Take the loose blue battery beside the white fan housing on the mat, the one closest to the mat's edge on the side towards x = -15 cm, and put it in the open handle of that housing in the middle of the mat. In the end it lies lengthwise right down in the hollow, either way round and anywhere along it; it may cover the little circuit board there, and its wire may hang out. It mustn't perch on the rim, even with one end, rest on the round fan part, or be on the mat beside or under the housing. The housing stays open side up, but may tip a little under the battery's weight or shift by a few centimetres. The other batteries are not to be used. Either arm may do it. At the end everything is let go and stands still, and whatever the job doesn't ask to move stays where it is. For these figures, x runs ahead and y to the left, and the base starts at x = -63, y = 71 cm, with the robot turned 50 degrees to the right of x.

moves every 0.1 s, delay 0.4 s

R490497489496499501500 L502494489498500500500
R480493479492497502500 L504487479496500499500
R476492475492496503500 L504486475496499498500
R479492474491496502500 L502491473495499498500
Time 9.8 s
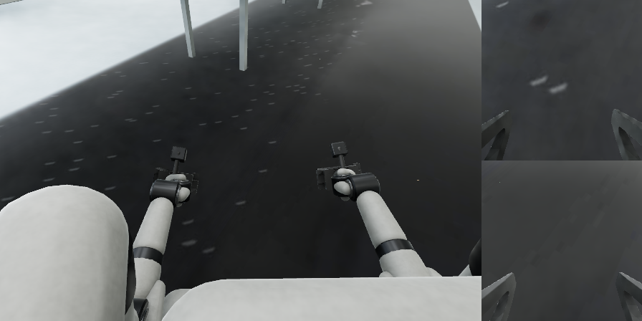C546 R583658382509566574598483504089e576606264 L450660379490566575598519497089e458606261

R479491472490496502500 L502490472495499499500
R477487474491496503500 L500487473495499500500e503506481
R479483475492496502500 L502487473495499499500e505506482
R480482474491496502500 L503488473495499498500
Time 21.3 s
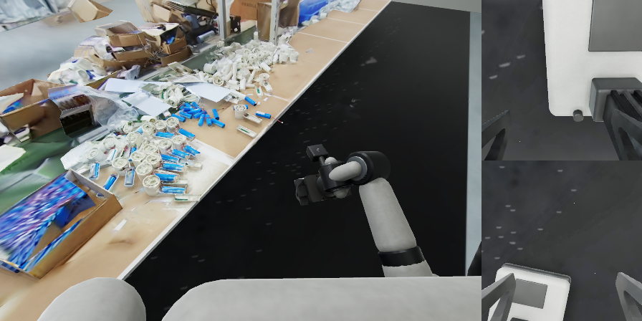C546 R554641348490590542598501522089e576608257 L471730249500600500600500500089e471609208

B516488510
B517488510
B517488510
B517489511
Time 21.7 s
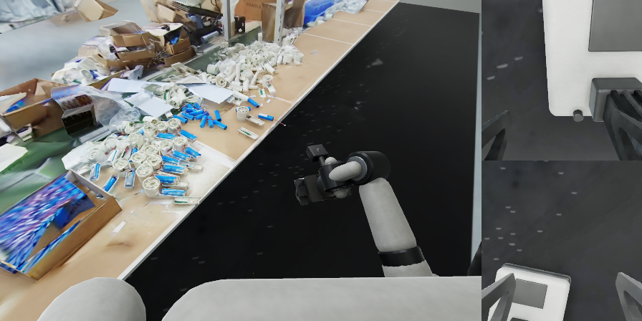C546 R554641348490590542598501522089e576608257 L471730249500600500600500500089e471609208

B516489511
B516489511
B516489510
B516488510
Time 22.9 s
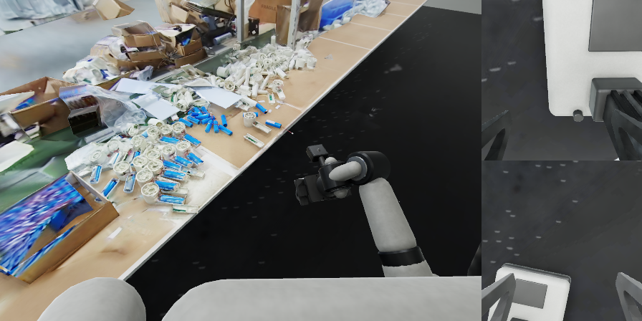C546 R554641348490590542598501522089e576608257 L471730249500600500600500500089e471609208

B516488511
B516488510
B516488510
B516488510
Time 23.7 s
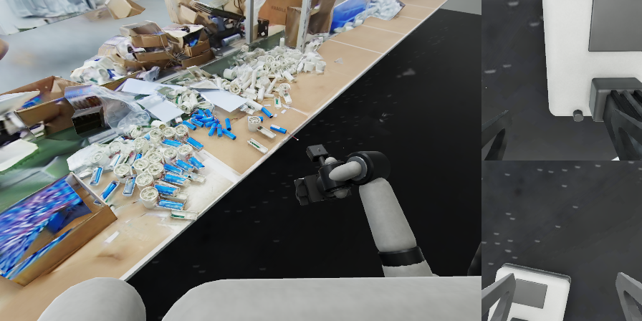C546 R554641348490590542598501522089e576608257 L471730249500600500600500500089e471609208

B516488511
B516488510
B517488510
B516489510
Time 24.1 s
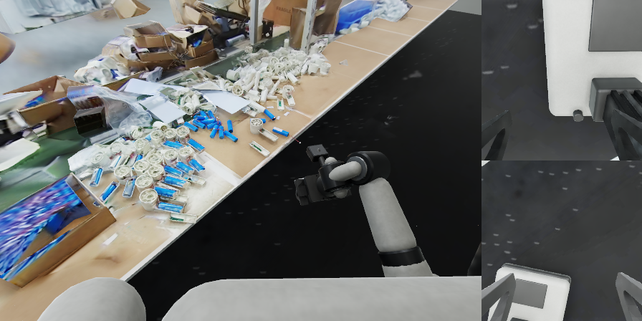C546 R554641348490590542598501522089e576608257 L471730249500600500600500500089e471609208

B516489510
B516489510
B516488510
B516488510
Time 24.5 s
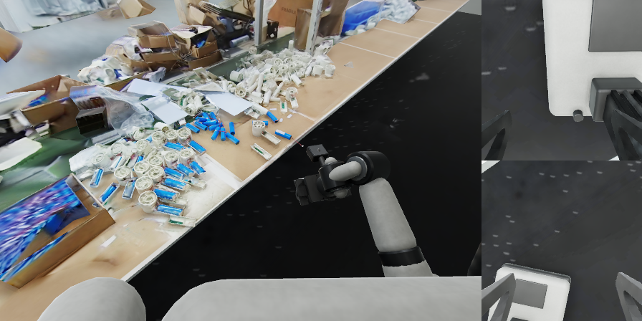C546 R554641348490590542598501522089e576608257 L471730249500600500600500500089e471609208

B516488510
B516488511
B516488511
B516488511
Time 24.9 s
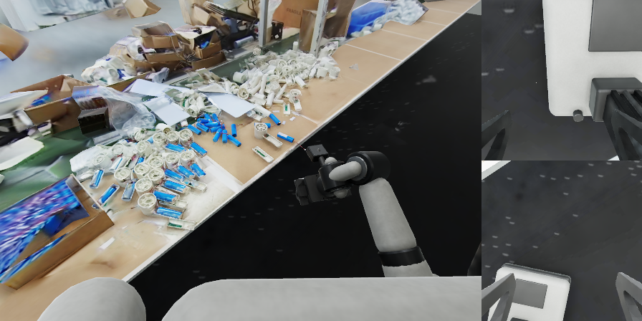C546 R554641348490590542598501522089e576608257 L471730249500600500600500500089e471609208

B516488510
B516489510
B516489510
B516489510
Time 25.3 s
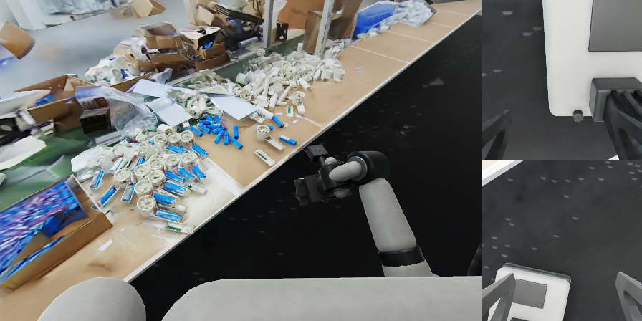C546 R554641348490590542598501522089e576608257 L471730249500600500600500500089e471609208

B516488510
B516488510
B516488510
B517488511
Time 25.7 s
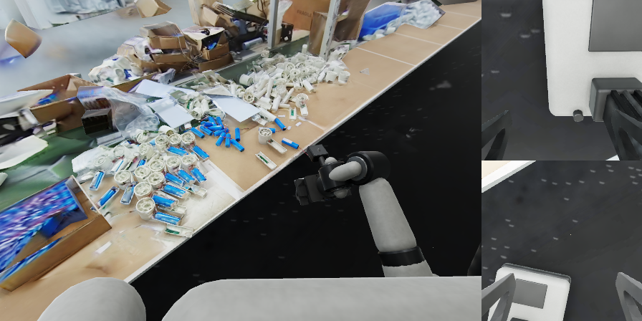C546 R554641348490590542598501522089e576608257 L471730249500600500600500500089e471609208

B516488510
B516488510
B516488511
B516489511
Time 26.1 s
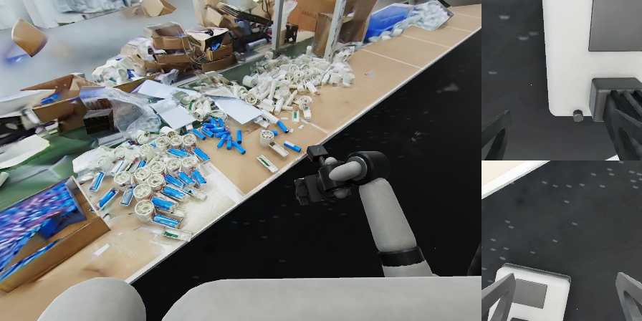C546 R554641348490590542598501522089e576608257 L471730249500600500600500500089e471609208

B516489510
B516489510
B516488510
B516488510
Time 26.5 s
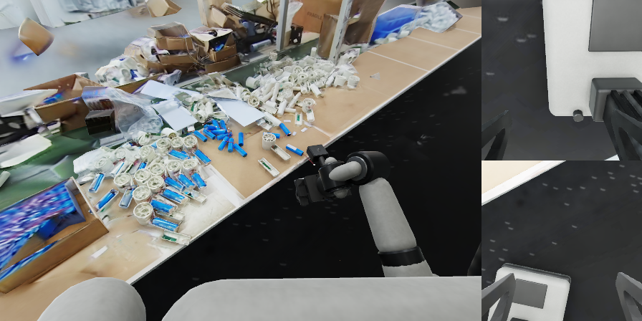C546 R554641348490590542598501522089e576608257 L471730249500600500600500500089e471609208

B516488511
B516488510
B516488510
B516488510
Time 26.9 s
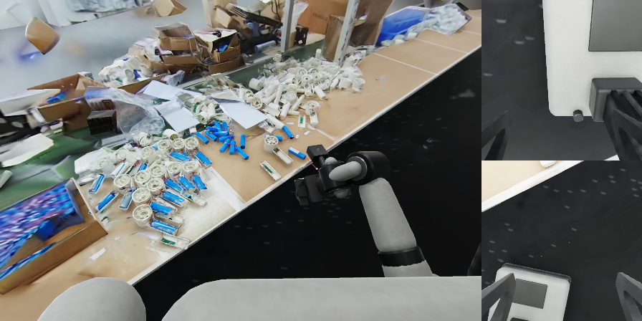C546 R554641348490590542598501522089e576608257 L471730249500600500600500500089e471609208

B516488511
B516488511
B516488511
B516489510
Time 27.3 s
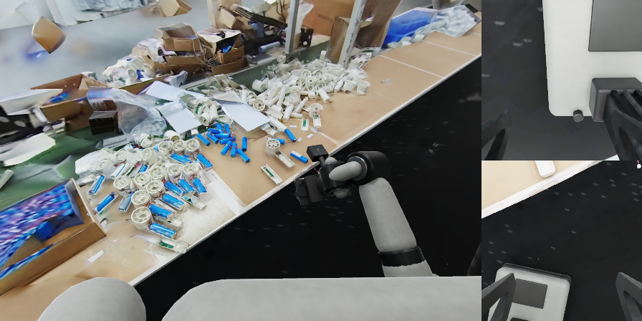C546 R554641348490590542598501522089e576608257 L471730249500600500600500500089e471609208

B516489510
B516489510
B516488510
B516488510
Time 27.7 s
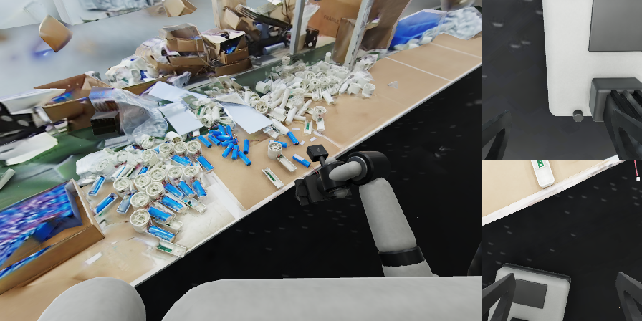C546 R554641348490590542598501522089e576608257 L471730249500600500600500500089e471609208

B516488510
B516488510
B516488510
B516488511
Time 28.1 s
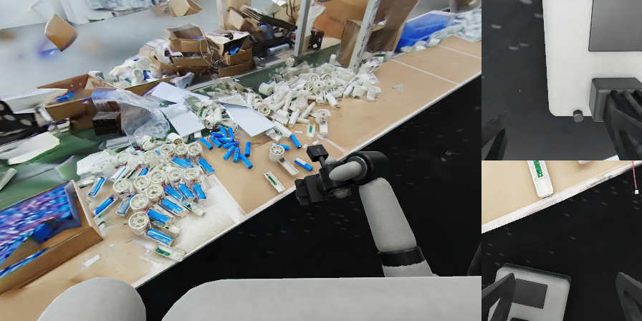C546 R554641348490590542598501522089e576608257 L471730249500600500600500500089e471609208

B516488511
B515488510
B515488510
B515488510
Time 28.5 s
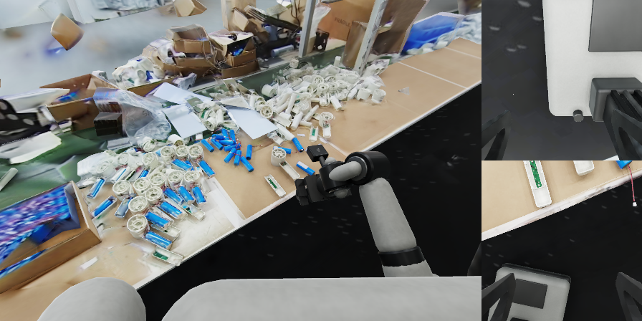C546 R554641348490590542598501522089e576608257 L471730249500600500600500500089e471609208

B516489510
B516489510
B516488510
B516488511
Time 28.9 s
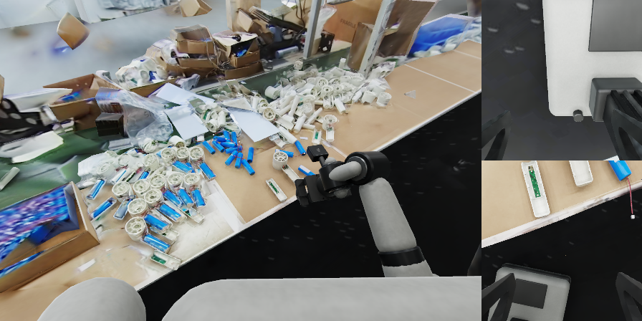C546 R554641348490590542598501522089e576608257 L471730249500600500600500500089e471609208

B516488511
B516488510
B516488510
B516488510
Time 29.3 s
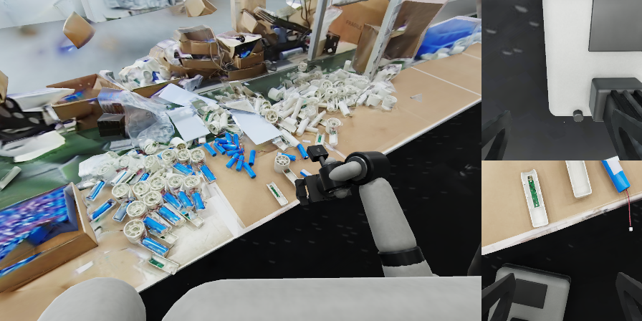C546 R554641348490590542598501522089e576608257 L471730249500600500600500500089e471609208

B516488510
B516488510
B515489510
B515489511
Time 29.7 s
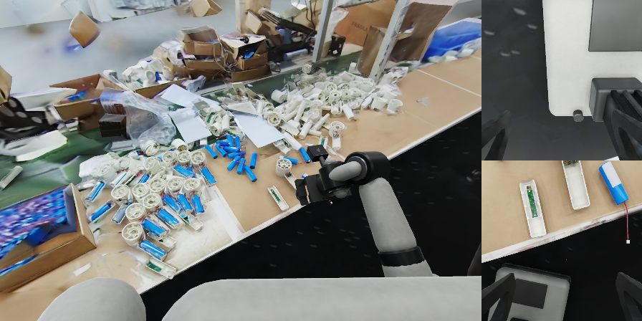C546 R554641348490590542598501522089e576608257 L471730249500600500600500500089e471609208

B515489511
B516488511
B516488510
B516488510
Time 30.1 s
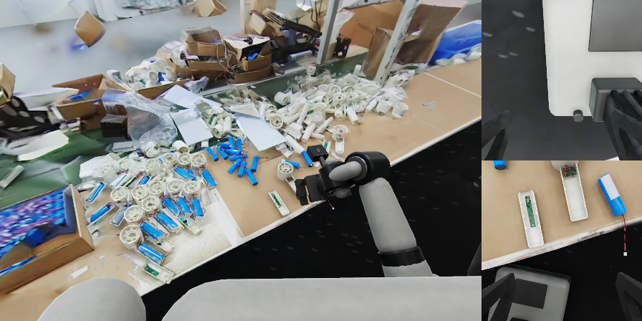C546 R554641348490590542598501522089e576608257 L471730249500600500600500500089e471609208

B516488510
B516488510
B516488510
B511491507
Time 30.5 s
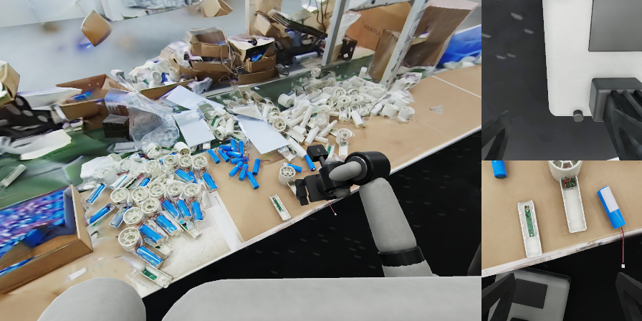C546 R554641348490590542598501522089e576608257 L471730249500600500600500500089e471609208

B507494504
hold
hold
hold
